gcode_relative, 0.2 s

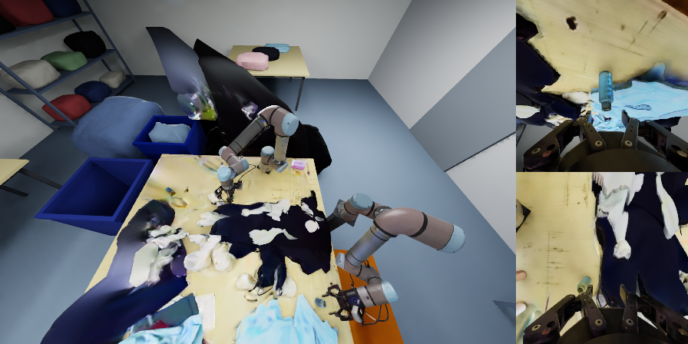R 491 -362 179, 1 0 -100, 83 56 0, 60. L 639 433 118, 67 -53 -52, 63 78 1, 66. Camera 751 66 1152, -46 -34 -82, -59 80 0

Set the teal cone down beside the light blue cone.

T1 G91 G1 X-4.2 Y-9.9 Z-6.3 A0.0 B0.0 C0.0 S59.9
T2 G91 G1 X0.0 Y0.0 Z0.0 A0.0 B0.0 C0.0 S66.2
